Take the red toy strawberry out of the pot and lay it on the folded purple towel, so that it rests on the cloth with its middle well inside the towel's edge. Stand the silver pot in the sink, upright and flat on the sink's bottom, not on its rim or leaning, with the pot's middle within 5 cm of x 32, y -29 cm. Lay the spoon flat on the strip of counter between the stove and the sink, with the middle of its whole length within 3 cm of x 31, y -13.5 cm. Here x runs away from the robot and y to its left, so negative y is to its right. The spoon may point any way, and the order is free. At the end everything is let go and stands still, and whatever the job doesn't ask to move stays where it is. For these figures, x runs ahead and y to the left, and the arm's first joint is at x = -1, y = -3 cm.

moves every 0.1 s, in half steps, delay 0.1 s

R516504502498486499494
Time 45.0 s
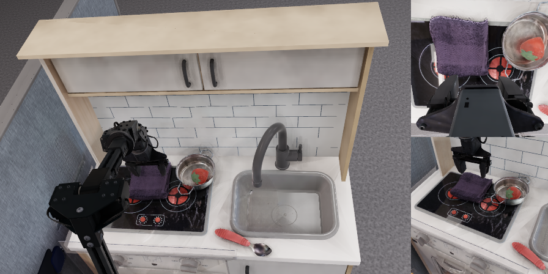C549 R440686392507600507400506506056

R532512501494472500494
R552516504492460499500
R566520507492452499500
R558522504491462501500
R546520502490472503500
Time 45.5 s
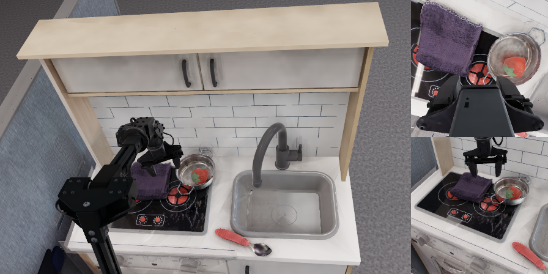C549 R450687395508599508405510470051

R543518509492466504500
R545518516492460504500
R551524518490458503500
R555528520492456504500
R540538514493470502500
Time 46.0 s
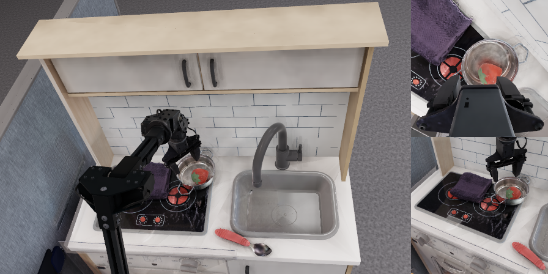C549 R461690399506600506424508435051

R526542509495484502500
R512530502495490502500
R505516498
R503508499
R501508498
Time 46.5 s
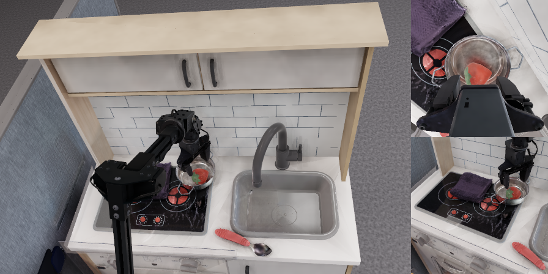C549 R465694401505600504433506426051

R499508496
R499508496
R501506498
R499504497
hold
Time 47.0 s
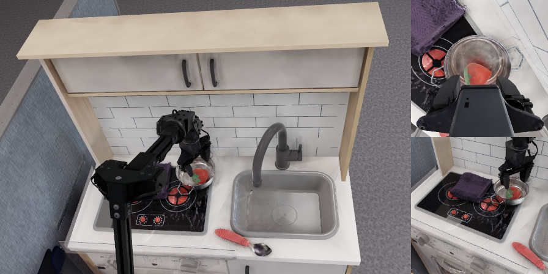C549 R466695401504600503433505426051

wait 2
R494518498
R487538495
R489544496
R491542495
R496532499
